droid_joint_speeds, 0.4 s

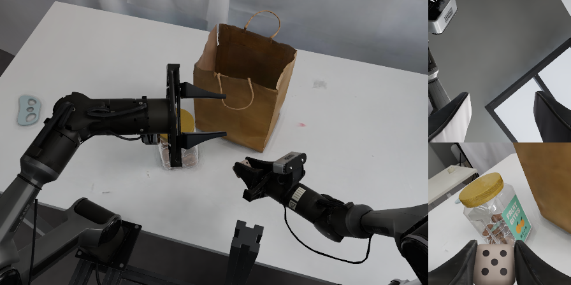R joints 32 94 -22 -19 -55 35, 206 31 161, 41 89 -22, 76 -46 -46, 29. L joints -3 46 -47 -74 57 -69, 165 86 391, 41 -89 -18, 78 25 58, 54. Camera -179 -7 909, 49 14 -86, 28 -96 1

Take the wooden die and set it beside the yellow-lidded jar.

[0.09, 0.32, -0.15, 0.05, 0.11, -0.29, 1.00, -0.02, 0.00, 0.00, 0.01, -0.02, -0.01, 0.45]
